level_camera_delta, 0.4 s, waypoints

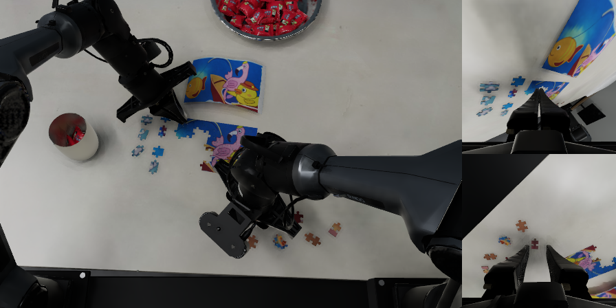R 40 674 157, 0 100 0, -74 0 68, 33. L -92 674 334, 53 81 -24, 83 -45 34, 0. Camera 704, 0 93 36, 100 0 0

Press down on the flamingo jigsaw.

R505524495498500498501 L499521499501500500500
